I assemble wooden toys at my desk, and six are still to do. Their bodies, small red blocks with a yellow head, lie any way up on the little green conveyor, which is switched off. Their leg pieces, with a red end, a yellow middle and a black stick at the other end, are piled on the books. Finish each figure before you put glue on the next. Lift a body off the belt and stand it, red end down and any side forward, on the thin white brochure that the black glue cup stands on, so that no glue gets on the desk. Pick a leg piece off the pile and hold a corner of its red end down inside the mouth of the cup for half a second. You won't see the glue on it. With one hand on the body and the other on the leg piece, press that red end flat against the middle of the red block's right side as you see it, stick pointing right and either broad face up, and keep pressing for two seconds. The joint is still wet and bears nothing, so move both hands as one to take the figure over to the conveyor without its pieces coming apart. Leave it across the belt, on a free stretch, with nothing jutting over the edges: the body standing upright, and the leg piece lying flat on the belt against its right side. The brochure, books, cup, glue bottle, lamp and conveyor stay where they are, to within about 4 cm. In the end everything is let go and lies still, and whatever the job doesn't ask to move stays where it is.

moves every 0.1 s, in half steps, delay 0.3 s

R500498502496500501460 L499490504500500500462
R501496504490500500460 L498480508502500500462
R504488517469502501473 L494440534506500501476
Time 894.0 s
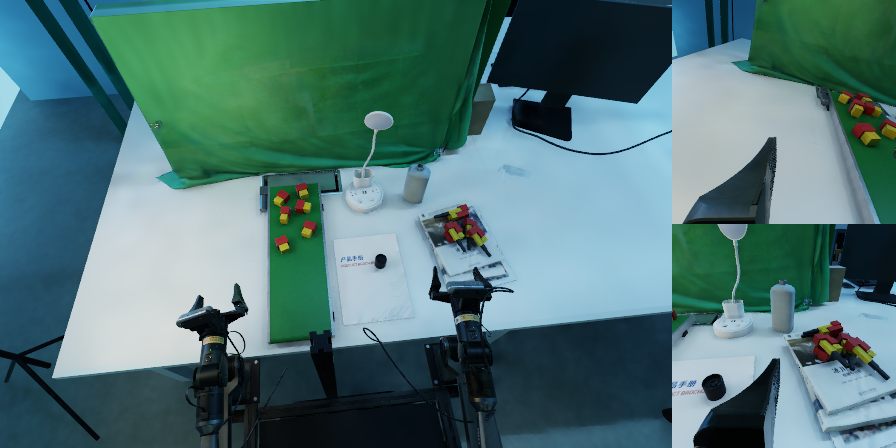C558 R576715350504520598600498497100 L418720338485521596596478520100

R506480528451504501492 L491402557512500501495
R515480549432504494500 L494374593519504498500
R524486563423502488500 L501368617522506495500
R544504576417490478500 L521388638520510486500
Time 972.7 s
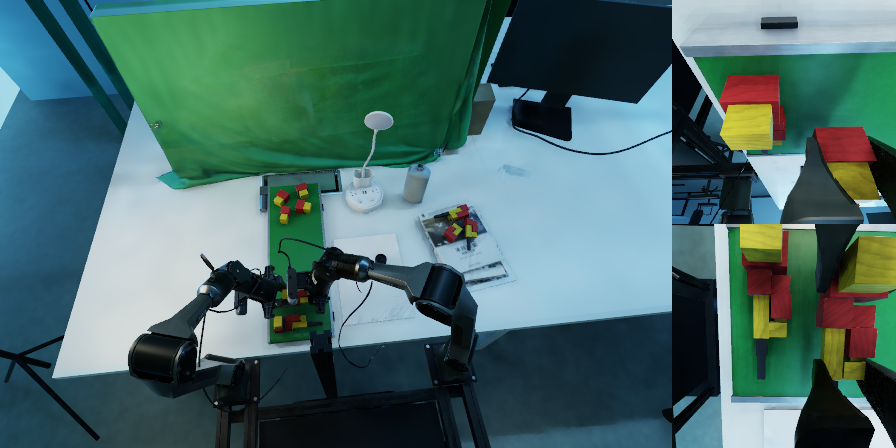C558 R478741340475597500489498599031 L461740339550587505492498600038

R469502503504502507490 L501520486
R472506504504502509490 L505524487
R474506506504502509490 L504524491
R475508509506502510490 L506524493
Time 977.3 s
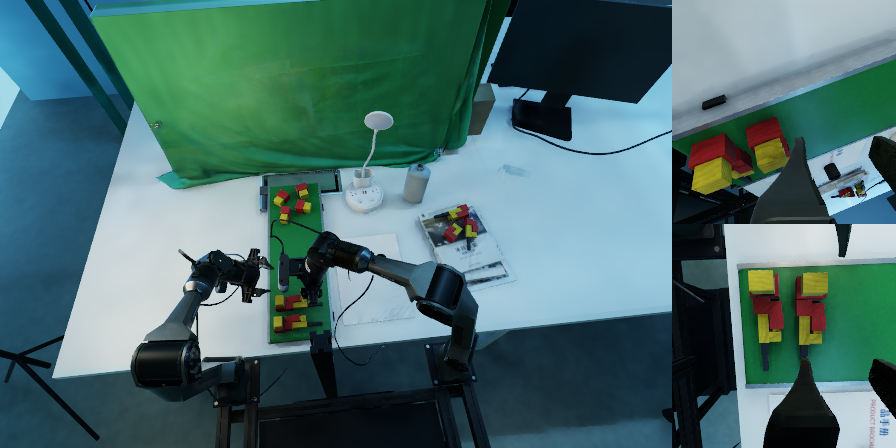C558 R477725344475597501499499600056 L448734355539588525517466593057

R622460638509606506500 L501474671591570585500
R630460629511606507500 L516478656586570590500
R637462623510606509500 L525480646583568594500
R645466615512606509500 L537484622573560591500
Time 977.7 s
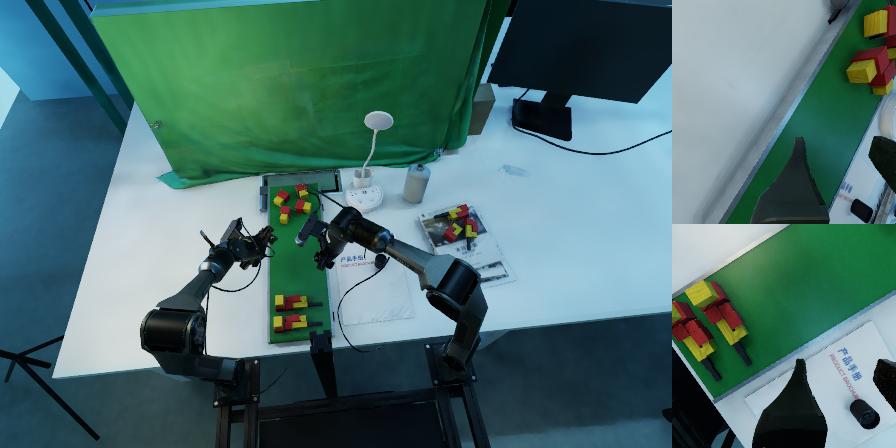C558 R492719367478596518551496586060 L446735383523580555566445552058

R651468608512606509500 L541486604568554586500
R658472597514606510500 L529484570549534561500
R662474590517606508500 L518480545532520536500
R668478579517606508500 L510476527519508515500
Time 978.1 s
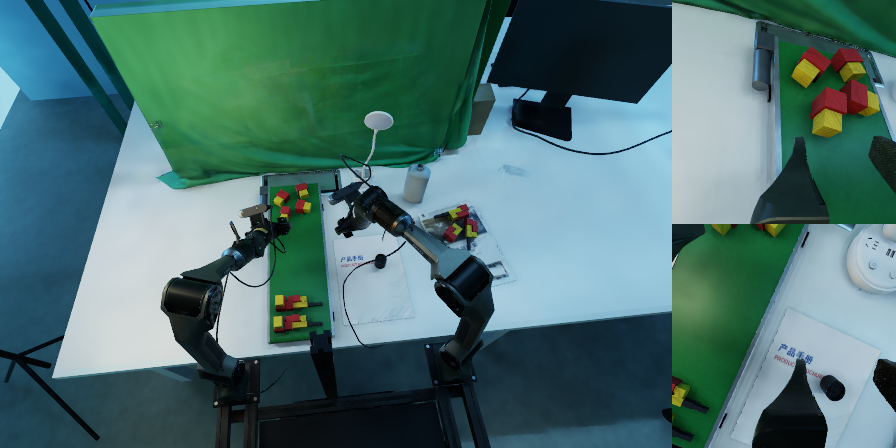C558 R513715387490594532590495543060 L450737404514562577597478501058

R673480570519606509500 L506474520513504505500
R677488558519604507500 L503476515508500500500
R680494549519604505500 L503476513508500500500
R682502537520602503500 L501478513506500499500
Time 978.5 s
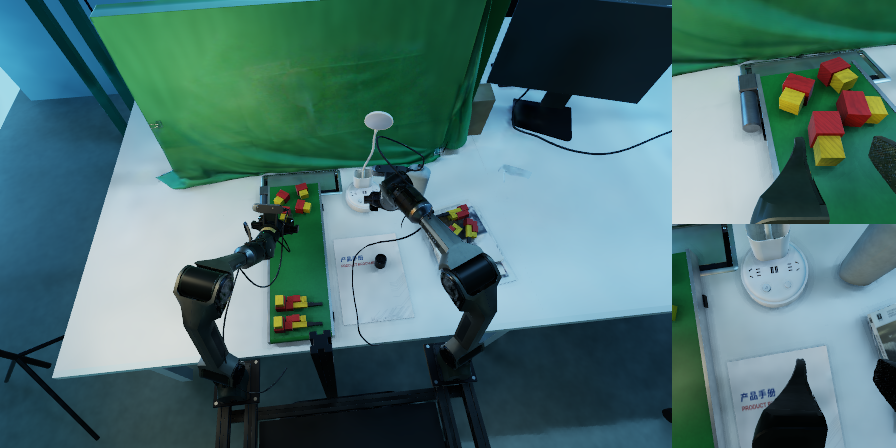C558 R539713401507591540599499485060 L453738410512553584599499486058

R684504529520602503500 L501478513507500497500
R679510518520598501500 L500480510507498497500
R672514510521594499500 L499486506
R629546502507574496500 L499490504
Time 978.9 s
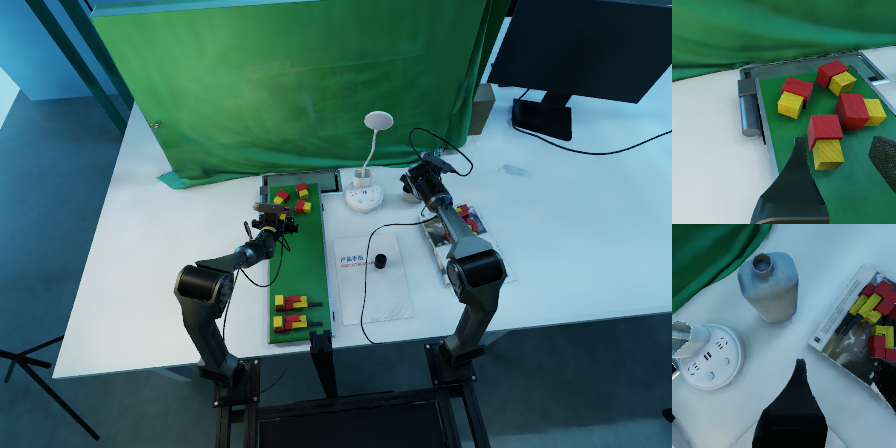C558 R567713409527588538575506434060 L454737410512552584599501485058

R591578499496556493500 L500494502
R548568497491532494500 L500496500
R524546495493518494500
R514516495497508495500
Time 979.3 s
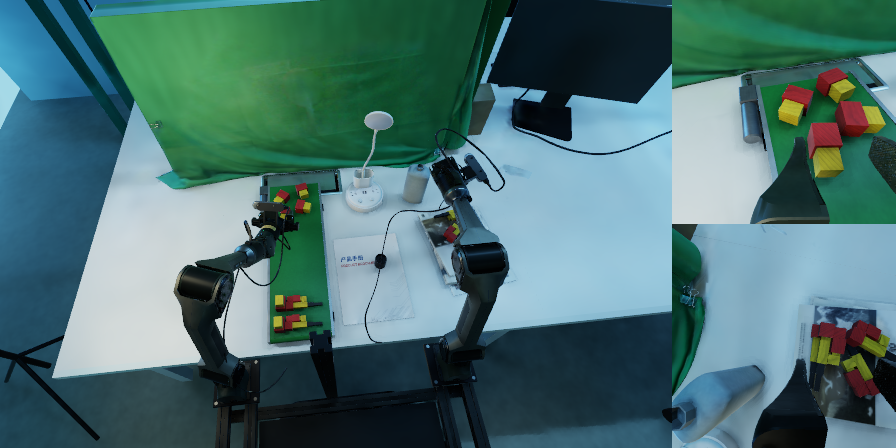C558 R592719411543586528536512407060 L454735411512550586599501486058

R514502495499506496500
R512498495
R512498495
R512498495
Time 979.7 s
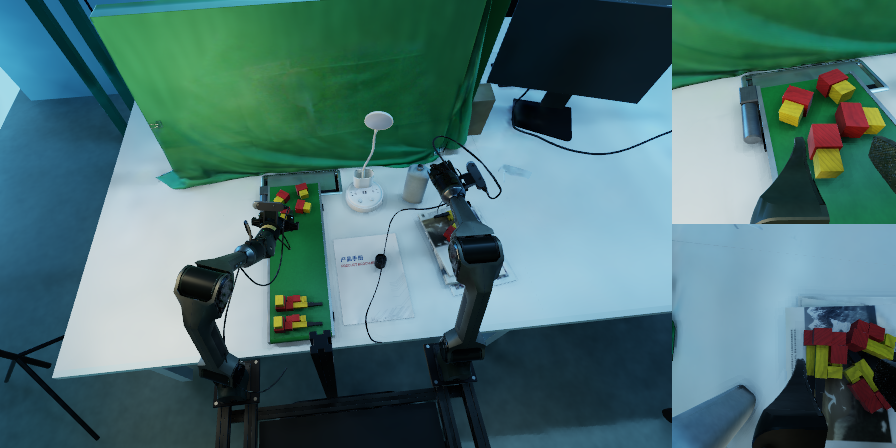C558 R594727411546586521527508404060 L454735411512550586599500486058

R512498495
R512498495
R507500496
R505500497
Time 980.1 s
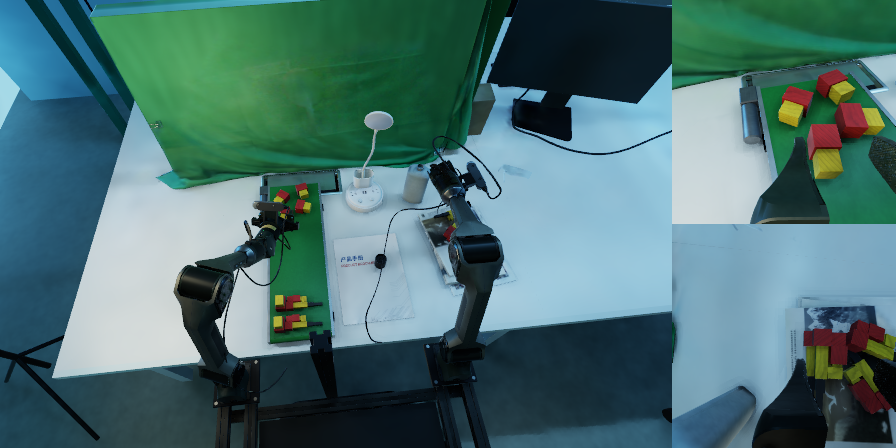C558 R595727412547586521527509404060 L454735411512550586599500486058

hold
hold
hold
hold
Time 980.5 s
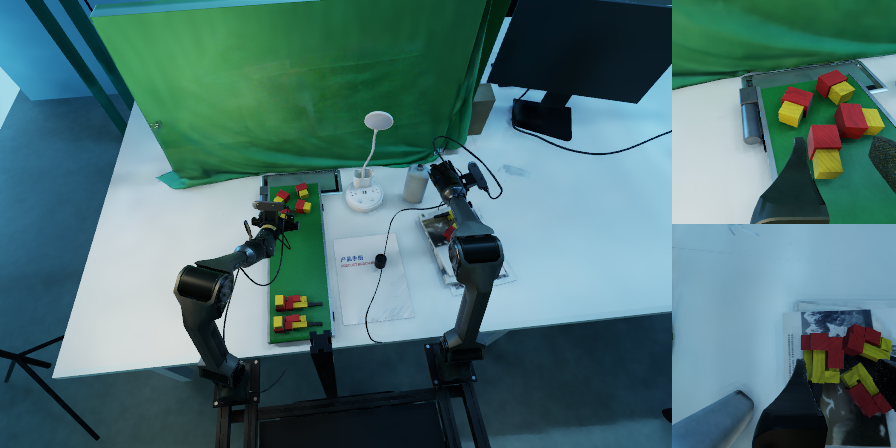C558 R596726411548585520526508404060 L454735411512550586599500486058

R487508495498498500492 L501508504500500500487
R476514490498498500492 L501514506498502501487
R479528493496500499500 L504534519498502501493
R485536501 L505556530
R499552506496500499500 L502562533
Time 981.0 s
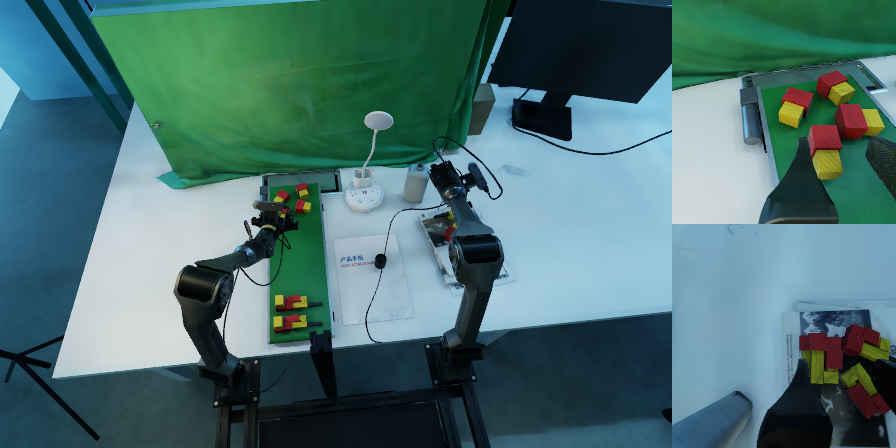C558 R596727410549585519525507403055 L454735412512550586599500486049

R508566510496500499500 L500558533
R509562514496500499500 L498538524
R511554515 L496522516
R505532512 L494512509
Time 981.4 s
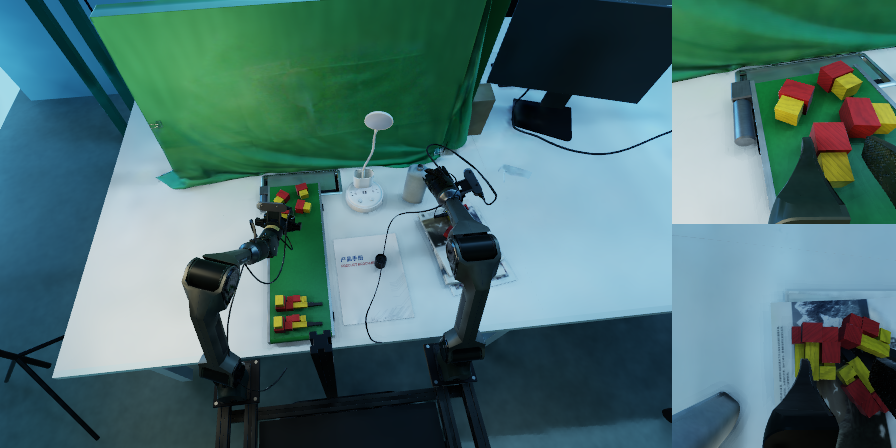C558 R595735409550585514524502403053 L455743416513551585599501485046

R502514511504500501500 L494508507
R498504508 L494508507500500500492
R498500508 L495510505500500500492
R498498508 L495508503
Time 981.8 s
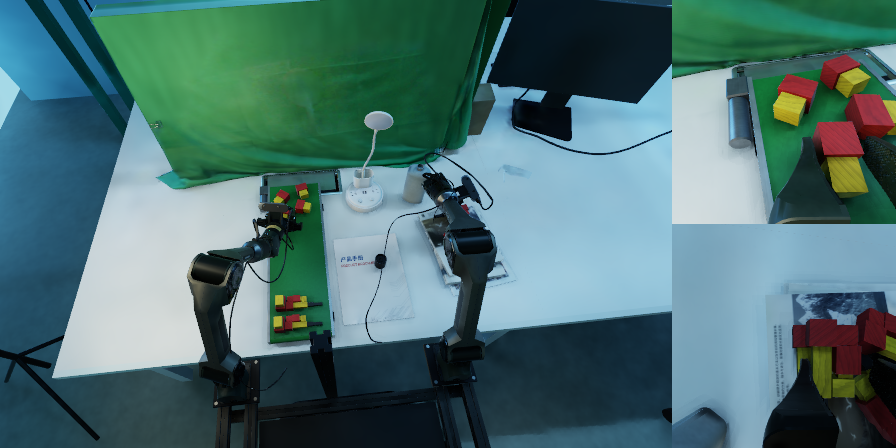C558 R596742409551585512523500403053 L455744417513550585599501485046

R496498507 L498504501
R497498505
R499500504
R499500504500500500493
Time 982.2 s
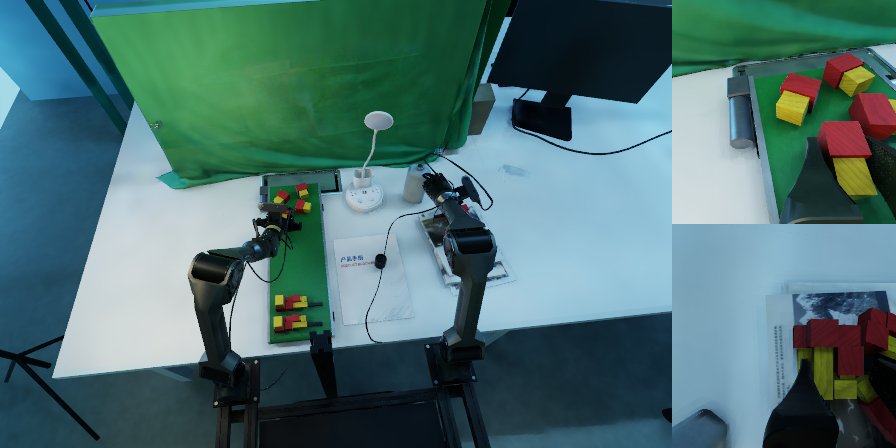C558 R596743409551585512523500403053 L454745417513550585599501485038

R500498502500500500493
hold
hold
hold
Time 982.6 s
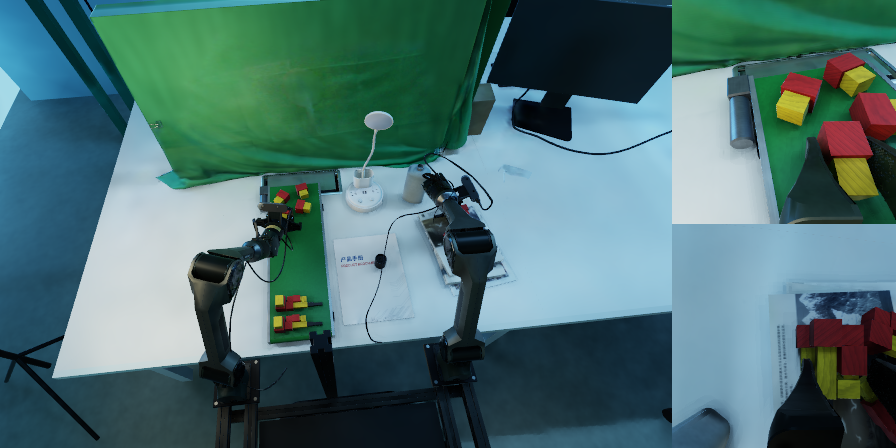C558 R596743410550585513523501403048 L454746417513550585599501485038

hold
L500500500500500500462
L500500500500500500462
L500500500500500500474
L500500500500500500474
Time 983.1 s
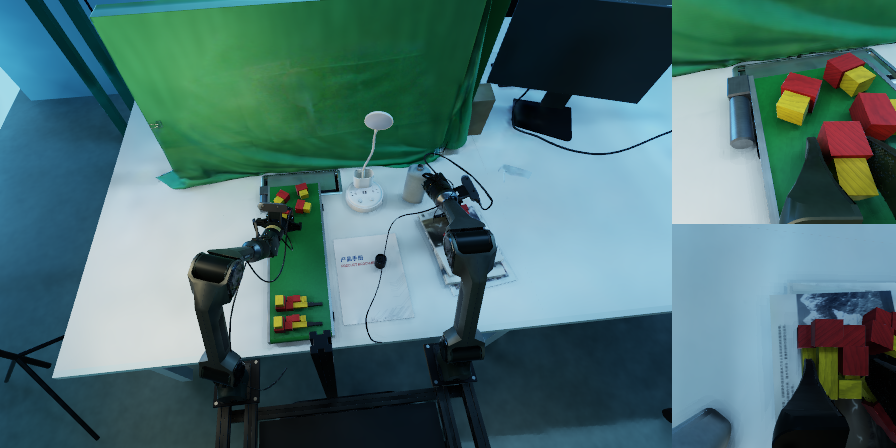C558 R596743410550585513523501403047 L454746417513550585599501485033

L500500500500500500474
R500502498500500500460
R500500498500500500460
R500502498500500500466
R500502498500500500466
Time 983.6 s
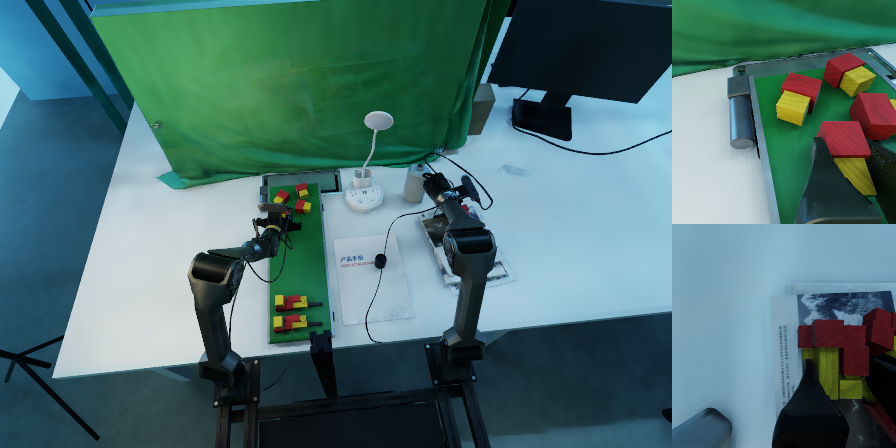C558 R596742411550585513523502403041 L454746417513550586599501485028

R500502498500500500466
R500502498
R500502500
R500500500 L502472500499498498490
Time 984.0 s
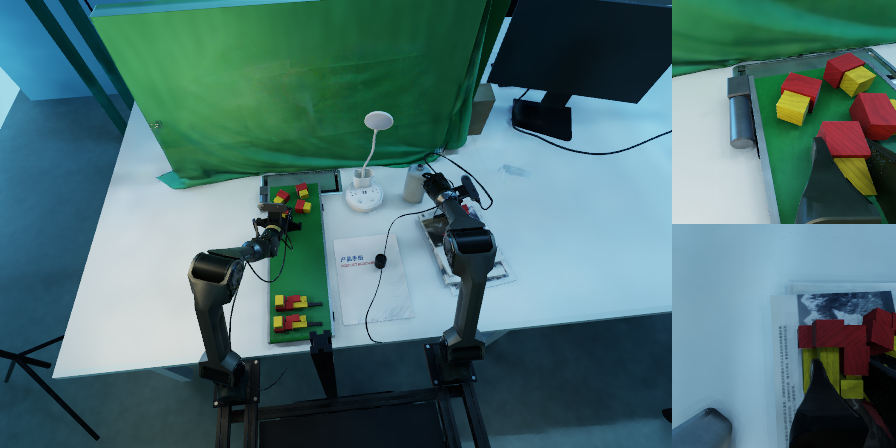C558 R596742410550585513523502403035 L454746417513550586599501485028

L502446499
R498472500 L530432485490494475490
R499446498498498500490 L560430471480492454490
R481422495492476498490 L604456442461482423490
R460408495488454497490 L632482420443474402490
R427434489473420492490 L644502396426466394490
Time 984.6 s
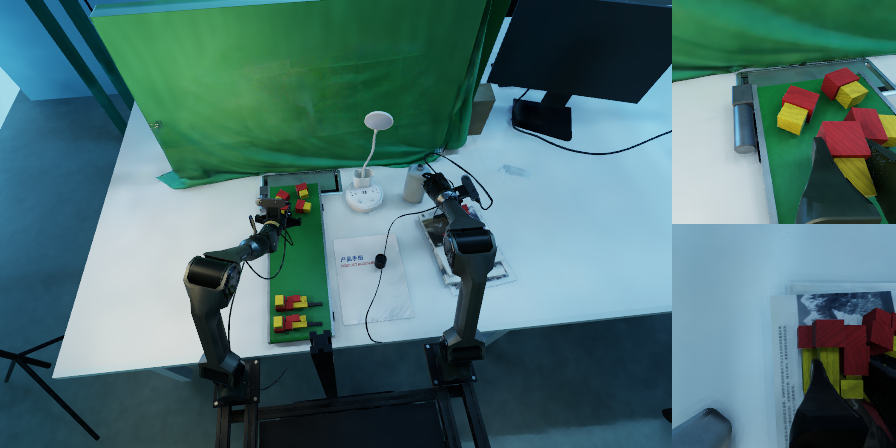C558 R596742410550585513523501403035 L456739417513551585599494488028

R401466485460396486490 L645508384418462396490
R389490476451382482490 L629508381418464413490
R420500481464416487490 L592504405436472442490
R422500482466414486490 L587508395430470448490
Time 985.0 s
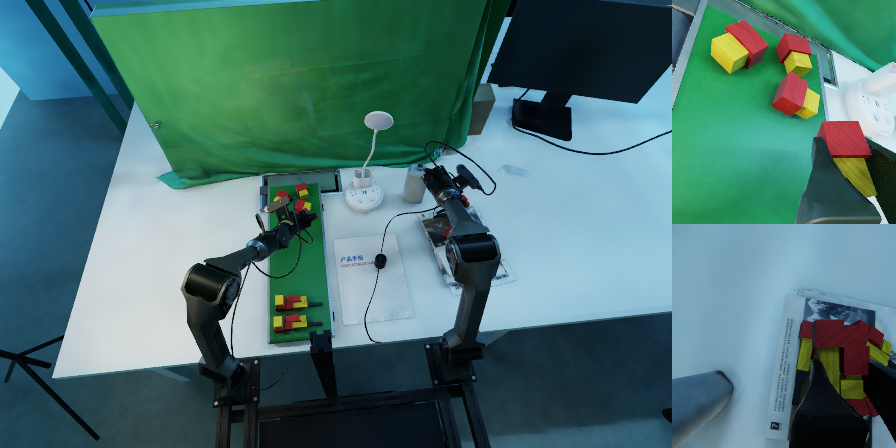C558 R589730409548585521556488418035 L478737403533565568579441519028

R413498477465404483490 L585512374419464452490
R401500468458382478490 L596518348403456448490
R392502462457372475490 L587520332395450459490
R393502458457370473490 L577520323390450468490
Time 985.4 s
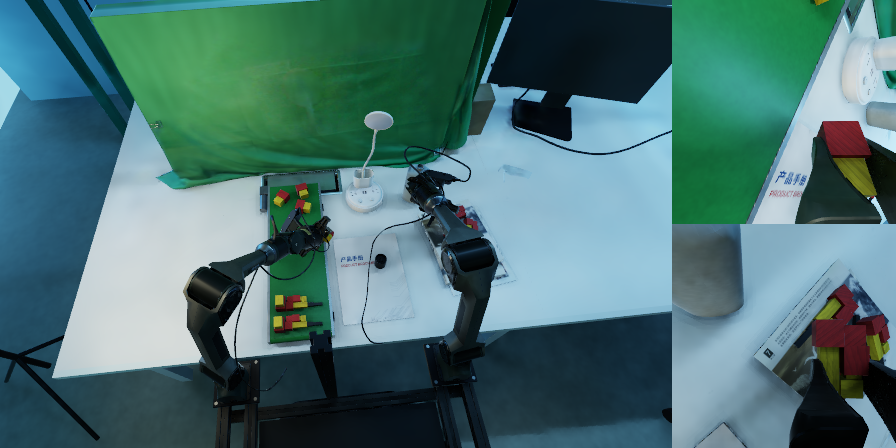C558 R578731405545586523584469455035 L491739390543575551553434552028

R399502451459372472490 L556522332399454482490
R401502448461372472490 L541522345407458492490
R407504443464370471490 L522540388436472499490
R411506440466370469490 L510560424458484502490
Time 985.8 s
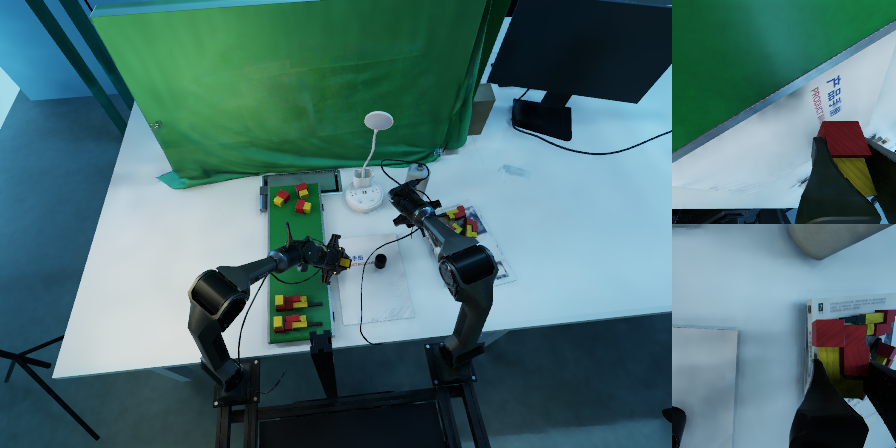C558 R562732399538588529584454527035 L505743365550584520520466592028

R414506437469370468490 L500560455479496503490
R419506434469370466490 L498548473487500501490
R430504438474384471490 L500532482494502501490
R440504443477396474490 L500524484
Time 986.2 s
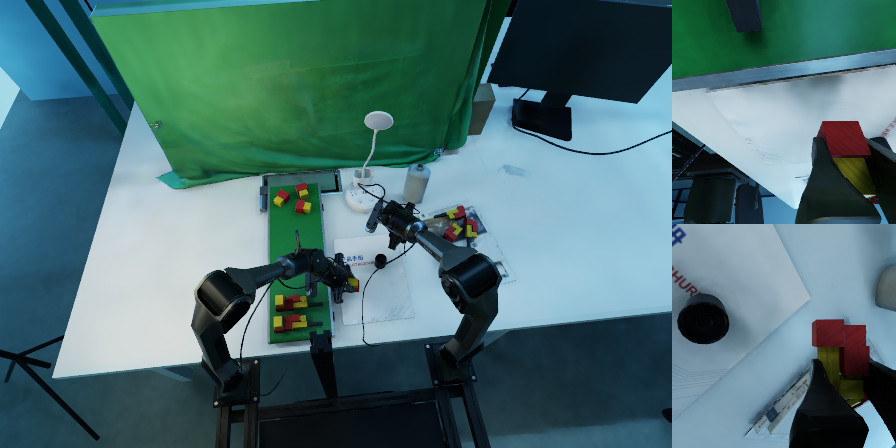C558 R547734388529589535525458587035 L509750350550586501502498600028

R458502461487432485490 L497518485
R471500477494460492490 L496514483
R482496490498482500490 L496510483
R486494497499492504490 L496508483
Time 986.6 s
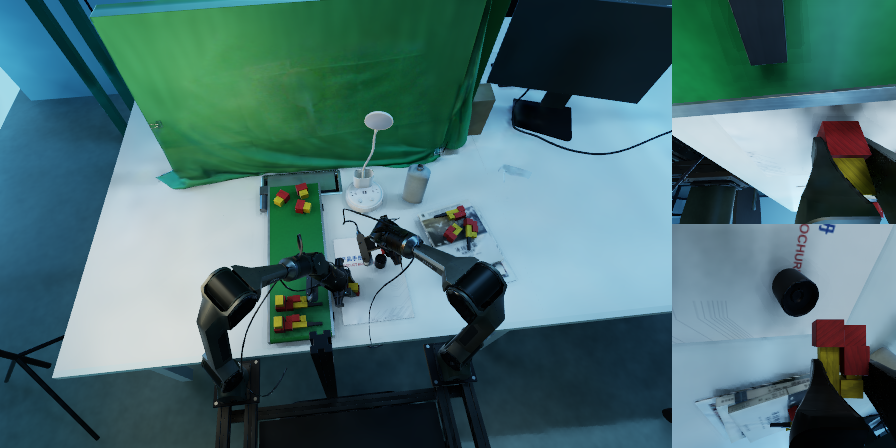C558 R539735379523590536470471591035 L509753349551586500502499600028

R488494497499496504490 L495508485
R488494497 L498508483
R488494497 L497506485
R490494500 L498504489
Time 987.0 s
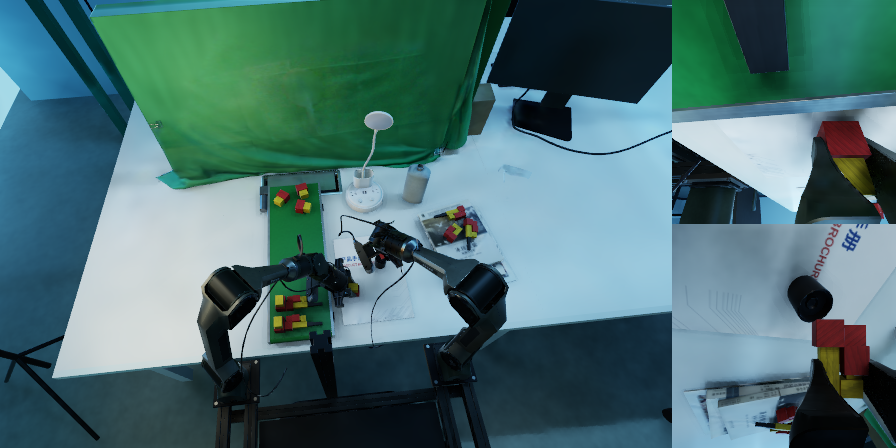C558 R538735377522590537459474588035 L509754349551586500502499600028

R492496500 L500502492
R493496503 L501502494
R496496501 L501502496
R498498501
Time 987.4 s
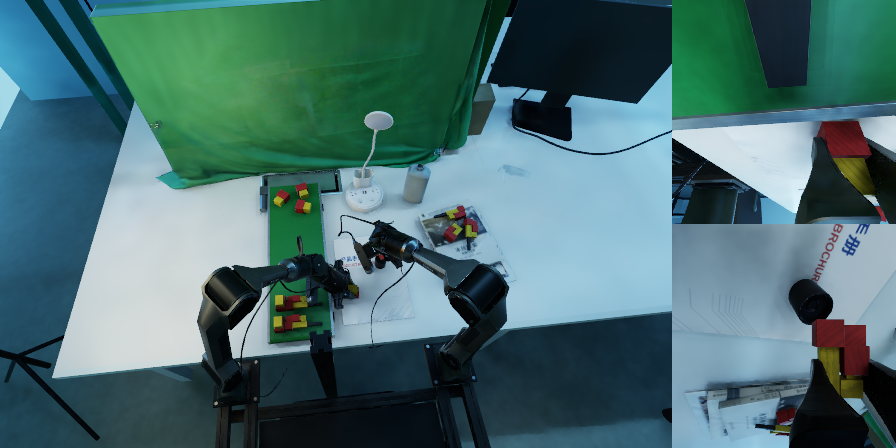C558 R537735377521591536459474587035 L509754348550586499502500600028

hold
hold
hold
R500504502501500502490 L499502498
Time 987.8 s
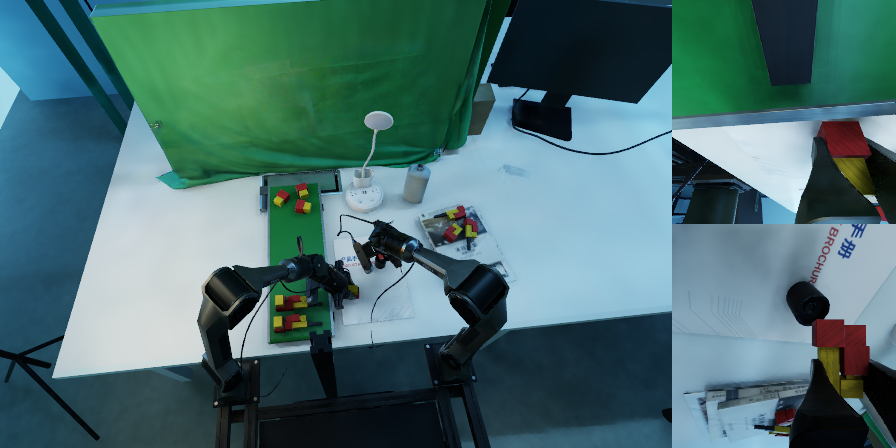C558 R536735377520591537459474587035 L509754348550586499502500600028

R499508504503500505490 L499502496
R501518504 L497504495
R504528499 L497504495500502500490
R507536497 L497504495
R508542500 L497504497
R508534500 L497504497
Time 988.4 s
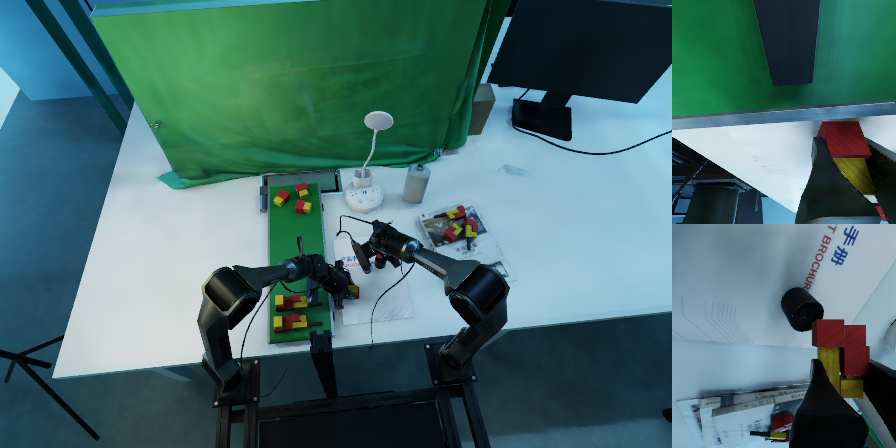C558 R535735378516591538458471586035 L509754348551586499503500600028

R510526500 L497504497
R510518500 L497504497
R510514500 L497504497
R511514498 L497504497
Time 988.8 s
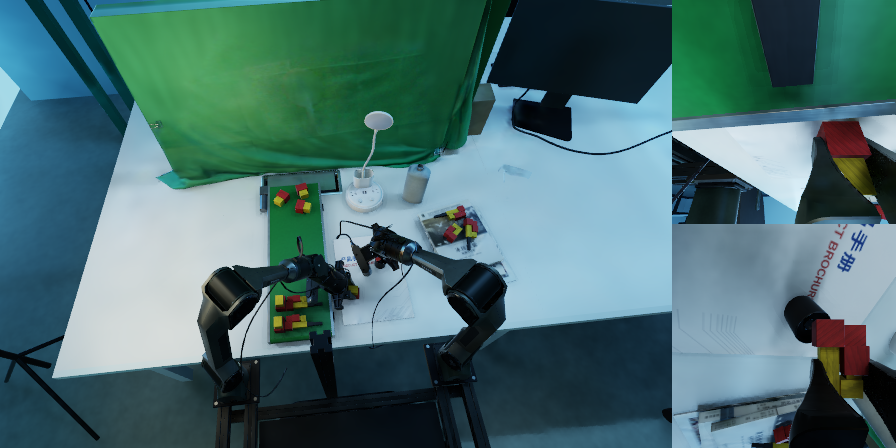C558 R534739377515591539459470586035 L509754348551586499503500600028

R513514499 L497504497
R511512498 L497504497
R506506499 L497504497
R504504499 L497504497
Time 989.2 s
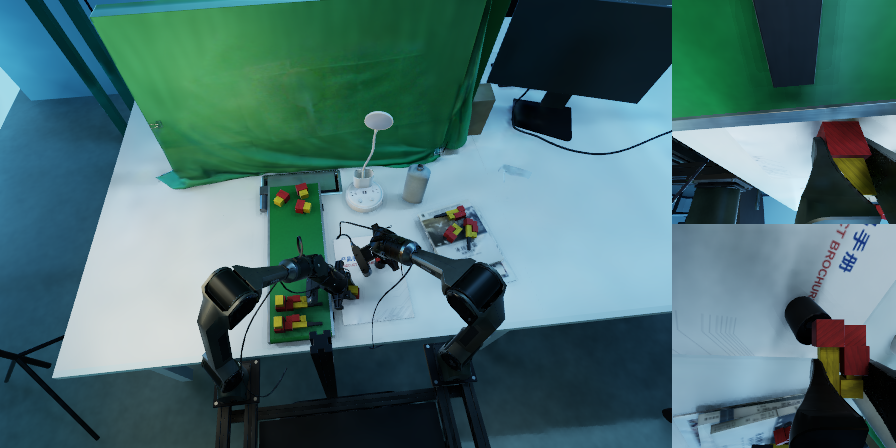C558 R535740377516591539459471586035 L509754348551586499503500600028

R504504501 L497504497
R502502499 L497504497
R502500499 L497504497
R502480499 L497504497
R504460499 L497504497
R499460487494502507490 L497504497
R492464473490504518490 L497504497
R475490430470514546490 L497504497
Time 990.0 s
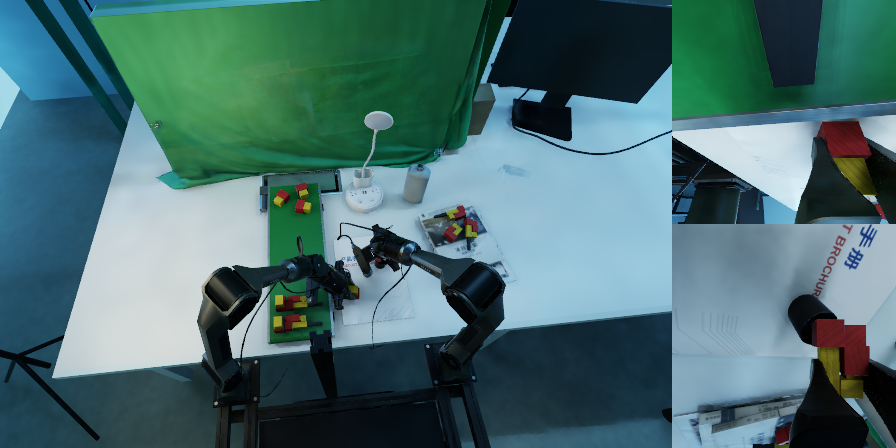C558 R536740378517591538459471586035 L509754348551586499503500600028

R463512395454522571490 L497504497
R455532368445534586490 L497500497
R445540366445542592490 L497498497
R450546398460540573490 L497496497
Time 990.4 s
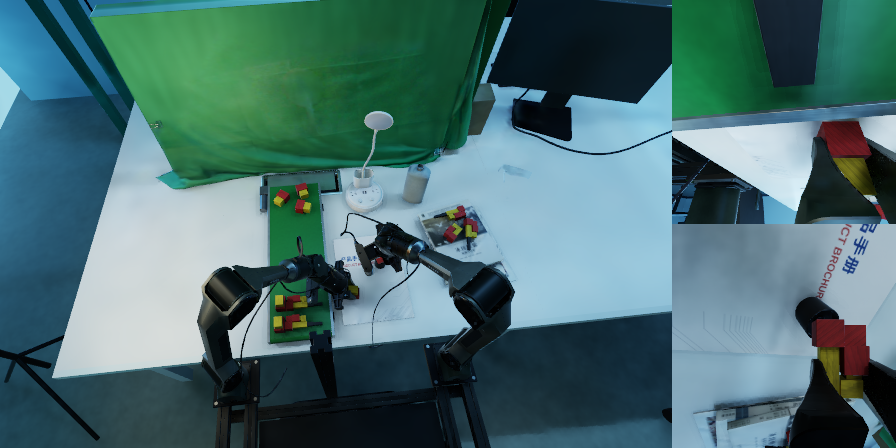C558 R536738372508596528467476591035 L509754348551586499503500600028

R457550430471534553490 L497496497
R466546469489520530490 L497496497
R471542493498510516490 L497496497
R478526505502504509490 L497496497
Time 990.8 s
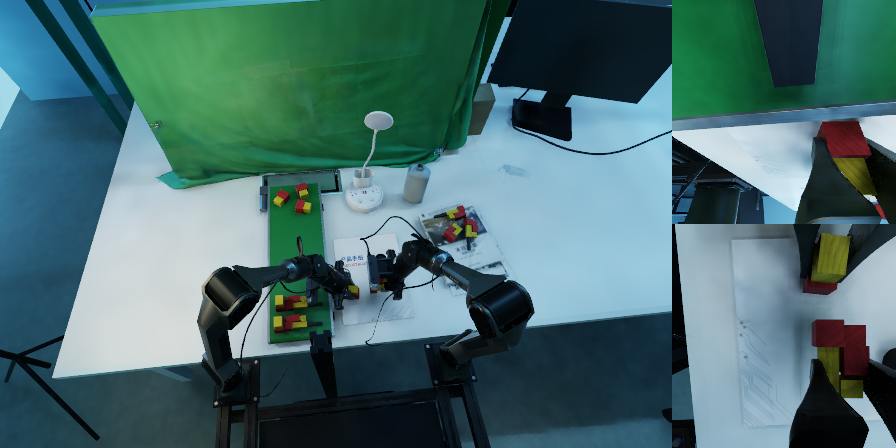C558 R530747350470595501496498600035 L509754348551586499503500600028

R484512507 L497496497
R487500503 L499496498
R488496499
R490496498
